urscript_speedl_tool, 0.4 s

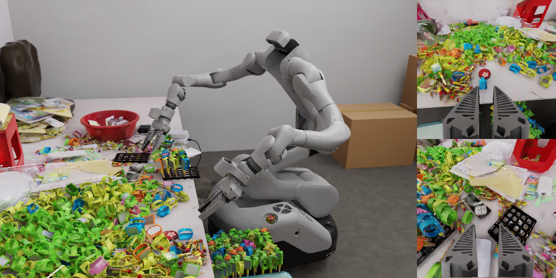R -305 763 1930, -43 79 -45, -72 0 69, 67. L -21 747 1282, -71 70 -6, -6 1 100, 40. Camera 839, 0 34 94, 100 0 0

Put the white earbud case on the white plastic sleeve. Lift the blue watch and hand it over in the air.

speedl(in_tool([0.050, -0.021, 0.049, 0.12, -0.04, -0.14]), a=5) # right
rq_move(110) # right
speedl(in_tool([-0.014, -0.018, 0.020, 0.03, -0.01, -0.05]), a=5) # left
rq_move(169) # left
